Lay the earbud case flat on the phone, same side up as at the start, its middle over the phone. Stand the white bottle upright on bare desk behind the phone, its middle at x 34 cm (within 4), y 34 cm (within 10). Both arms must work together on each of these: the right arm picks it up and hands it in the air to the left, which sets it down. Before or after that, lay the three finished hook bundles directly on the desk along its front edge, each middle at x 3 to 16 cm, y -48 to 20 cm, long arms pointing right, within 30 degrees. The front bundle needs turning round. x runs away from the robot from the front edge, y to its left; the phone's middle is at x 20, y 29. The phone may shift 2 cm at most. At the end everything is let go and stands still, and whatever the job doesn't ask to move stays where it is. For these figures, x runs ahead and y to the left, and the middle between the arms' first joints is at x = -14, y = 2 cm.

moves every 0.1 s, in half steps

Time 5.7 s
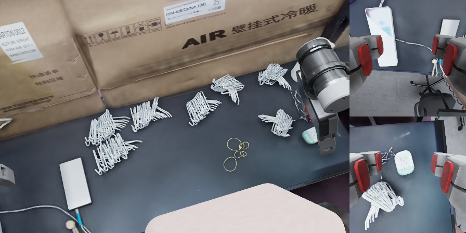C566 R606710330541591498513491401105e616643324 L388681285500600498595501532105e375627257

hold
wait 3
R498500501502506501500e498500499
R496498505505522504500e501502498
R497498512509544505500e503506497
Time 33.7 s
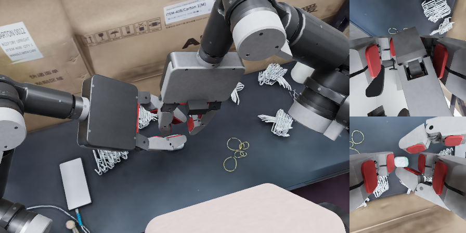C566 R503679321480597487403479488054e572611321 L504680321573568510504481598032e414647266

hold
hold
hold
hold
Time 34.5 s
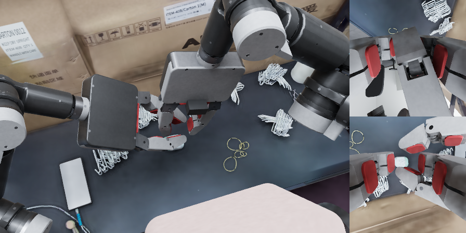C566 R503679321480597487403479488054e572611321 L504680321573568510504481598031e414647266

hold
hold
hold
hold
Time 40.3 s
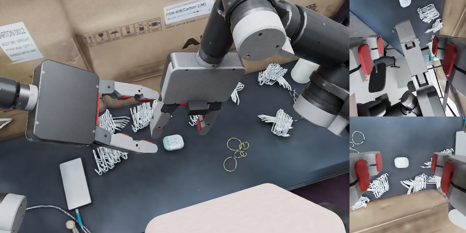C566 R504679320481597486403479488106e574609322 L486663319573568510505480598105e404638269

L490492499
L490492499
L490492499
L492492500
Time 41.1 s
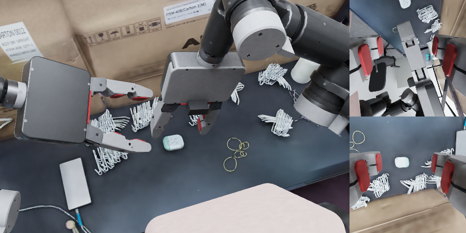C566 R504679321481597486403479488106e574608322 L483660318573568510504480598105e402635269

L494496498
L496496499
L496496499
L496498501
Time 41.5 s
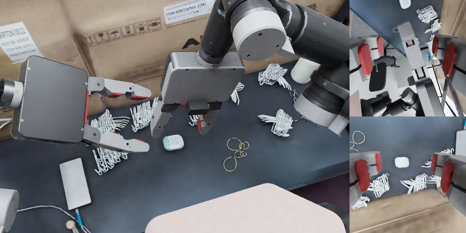C566 R504680321481597486403479488106e574608322 L482659318573568510505480598105e402635269

L496498501
L496496499
L496496499
L496496499
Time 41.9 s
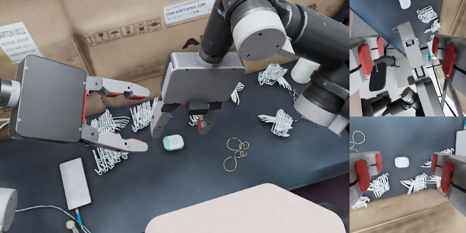C566 R504680321481597486403479488106e574608322 L481658318573568510505480598105e401634269

L496496499
L496498499
L498498501
L498496501
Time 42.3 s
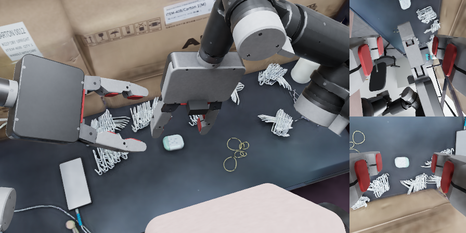C566 R504680321481597486403479488106e574608322 L481658318573568510504480598105e401634269

hold
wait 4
R500502500e498500499
R499506502502494501500e498502499
R499510504504486501500e496506499
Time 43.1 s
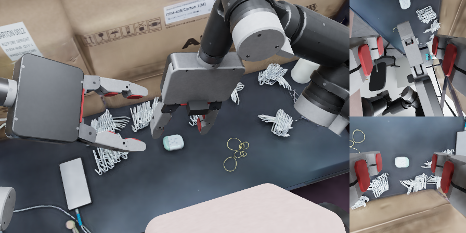C566 R504680321481597487403479485106e574609322 L481658318573568510504480598105e401633269

R500514506506480502500e496512499
R498520506508474502500e496516499
R498524506508468502500e498520499
R500528506510464503500e498522499
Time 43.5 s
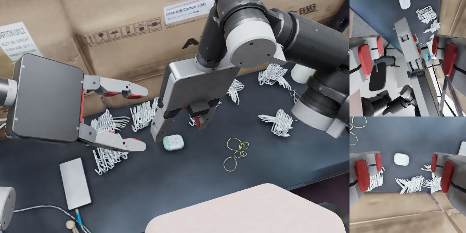C566 R504684322482598488409479463106e573612322 L481658318573568510504480598105e401633269

R498530508512462503500e500526500
R498532508512458503500e499528498
R498532508512454503500e499530498
R496534505512452503500e499532496
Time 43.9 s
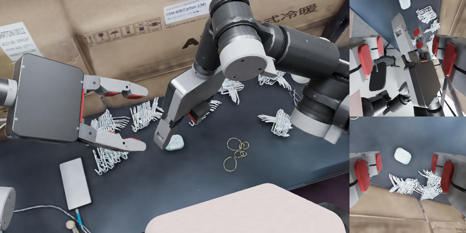C566 R503691324483598491427481434106e572618321 L481658318573568510504480598105e401633269

R496534505512452503500e499532496
R497534503513450504500e501534496
R495532503513452504500e502534494
R495530503512452503500e500532494
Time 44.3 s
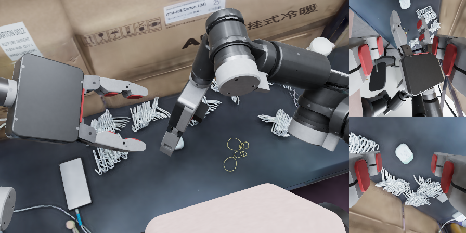C566 R502698326483598495457487411106e572624320 L481658318573568510504480598105e401633269

R498530501512454503500e500530494
R494528498512456503500e500528494
R494526498510458503500e498524491
R496522501510462503500e498522491
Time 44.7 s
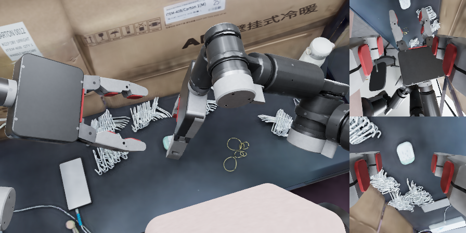C566 R501703326482598497488495401106e572629318 L481658318573568510504480598105e401633269

R496520499508466502500e498520493
R497516497506472502500e498516493
R496512499506478500500e497512495
R498510499506484500500e499508496
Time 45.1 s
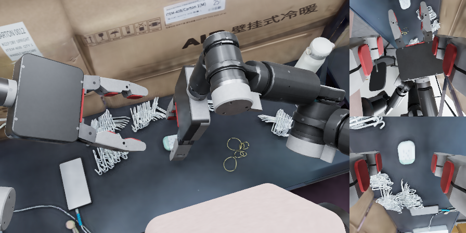C566 R500706325482598498508500400106e572632317 L481658318573568510504480598105e401633269

R498506499502490501500e501506498
Re501504498
hold
hold
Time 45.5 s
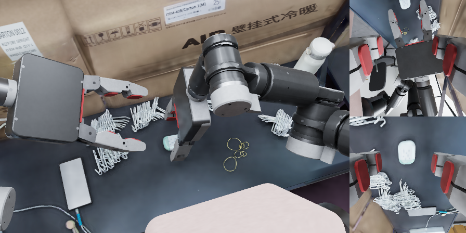C566 R500707325481598498511500401106e571633317 L481658318573568510504480598105e401633269

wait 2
R500502500500500500460
R500504500500500500460
R501504498500500500506
R498504499
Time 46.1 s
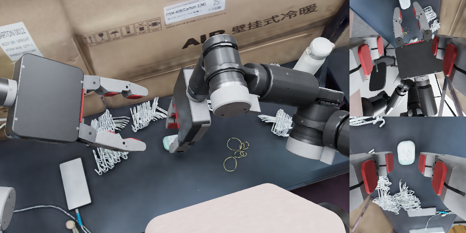C566 R500707325481598498511500401061e571634317 L481658318573568510504480598105e401633269

R498506499500500500506
R498506499e496514493
R500506500e496514491
R499504498
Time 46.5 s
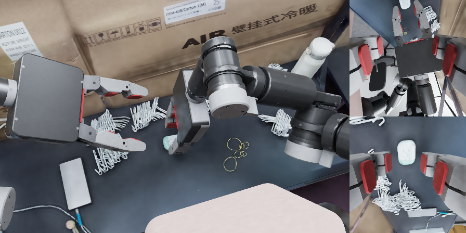C566 R500708325481598498512500401063e571635315 L481658318573568510504480598105e401633269

hold
R500504500
R500506500
R500506500
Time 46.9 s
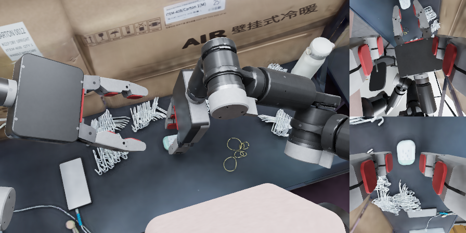C566 R500709325481598498511500401063e571636315 L481658318573568510504480598105e401633269

R500504500500498500500
R500504500
R500506500
R498506499
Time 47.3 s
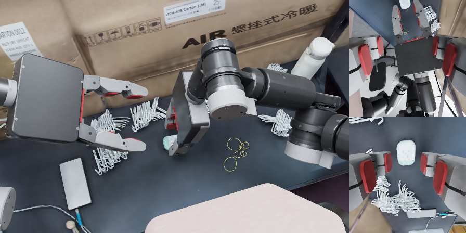C566 R500710325481598498512500401065e571636315 L481658318573568510504480598105e401633269

R498506499
Re496512493
R500504500e496512493
R499504498
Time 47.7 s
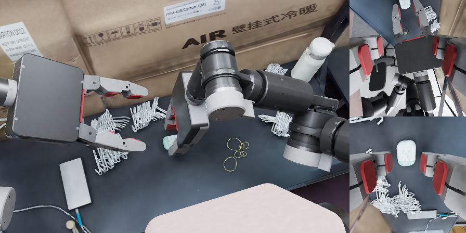C566 R499711325481598498512500401063e570637314 L481658318573568510504480598105e401633269

R500504500
R500506500
R500506500502498501500
R500506500
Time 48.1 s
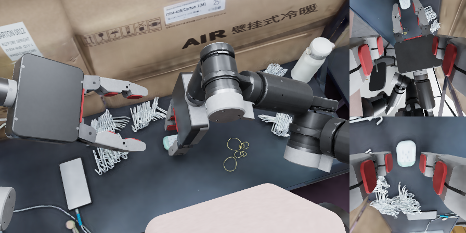C566 R499712325481598498513501401064e571638314 L481658318573568510504480598105e401633269

R500506500
R500504500
hold
R500504500
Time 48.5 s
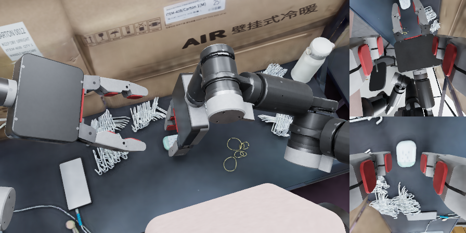C566 R499713325481598498513501401063e571639314 L481658318573568510504480598105e401633269

R500506500
R500506500
R500506500
R500504500
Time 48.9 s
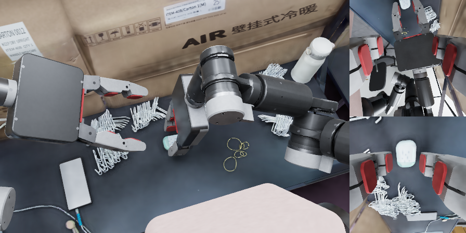C566 R499714325481598498513501401063e571639314 L481658318573568510504480598105e401633269

R500504500
R500506500
R500506500
hold
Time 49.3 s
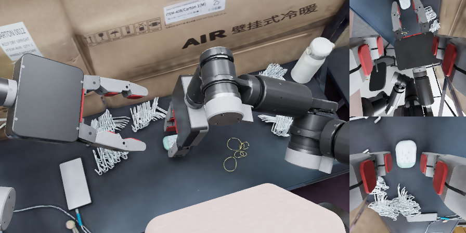C566 R499714325481598498513501401065e571640314 L481658318573568510504480598105e401633269

R500504500
R500506500
R500506500
R500504500e496510491
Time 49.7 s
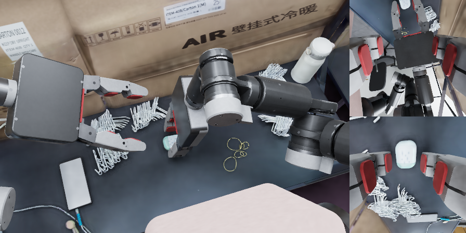C566 R499715325481598498513501401065e571640313 L481658318573568510504480598105e401633269

R500504500e495510490
R499506498
R500506500
R500506500
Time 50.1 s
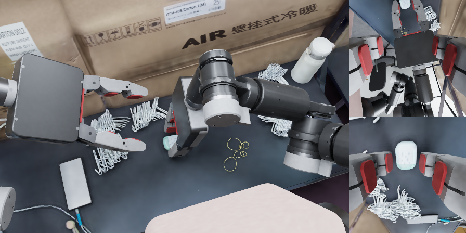C566 R499716325481598498513501401063e571641312 L481658318573568510504480598105e401633269

hold
R500504500
R502504501
R500504500
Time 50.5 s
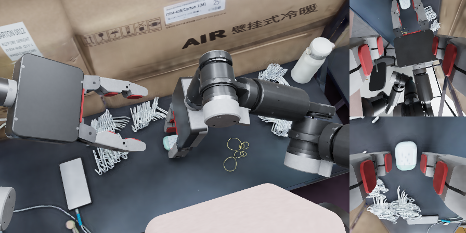C566 R499717325481598498513501401064e571642312 L481658318573568510504480598105e401633269

R500506500
R500506500
R500506500
R500504500
